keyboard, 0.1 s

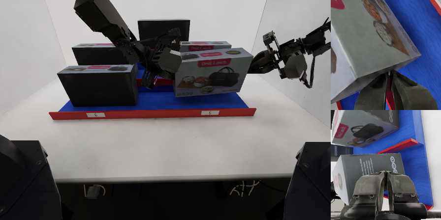R 276 183 468, -66 62 43, 66 75 -7, 0. L 18 195 451, 60 68 43, -43 73 -54, 0. Camera 317, -1 60 80, 100 1 0

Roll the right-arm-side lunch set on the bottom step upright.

R> d4 f5 w2 L> a1 f6 w1 e1
